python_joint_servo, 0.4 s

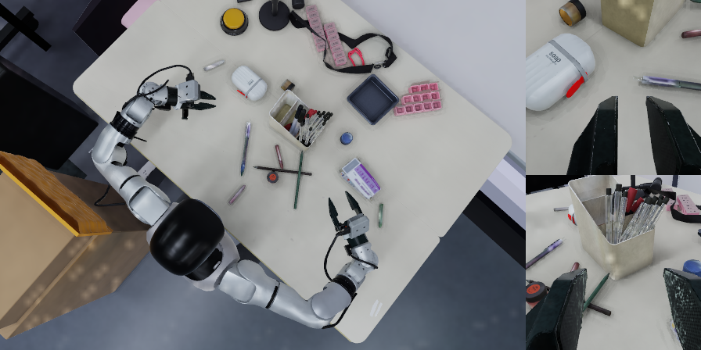R joints -40 -82 64 22 93 -25 64, 309 -202 152, 48 87 -13, 87 -49 -8, 44. L joints -9 71 9 -1 -43 27 -57, 299 226 133, 55 -66 -51, -77 -64 1, 16. Camera 138 -98 1328, 8 8 -99, 63 -77 -1
right.servo_j([-0.702, -1.429, 1.112, 0.377, 1.616, -0.434, 1.117])
right.gripper.move(0.044)
left.servo_j([-0.156, 1.235, 0.164, -0.021, -0.750, 0.468, -1.003])
left.gripper.move(0.016)

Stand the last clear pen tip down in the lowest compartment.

right.servo_j([-0.699, -1.440, 1.108, 0.380, 1.622, -0.434, 1.114])
right.gripper.move(0.045)
